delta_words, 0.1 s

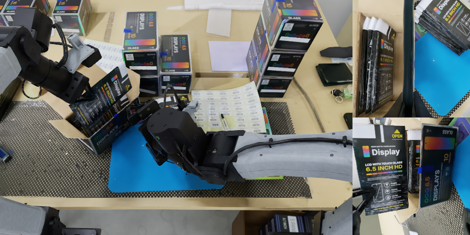R -74 545 359, -58 45 68, 37 89 -27, 97. L -205 527 432, 41 87 28, 78 -17 -60, 8. Camera 731, 1 82 57, 100 -1 0

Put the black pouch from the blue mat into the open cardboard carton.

R right 18 down 1 near 8 tipnear 1 cw 3 open 1 L left 11 down 3 away 7 tipnear 1 cw 1 tipleft 2 close 6
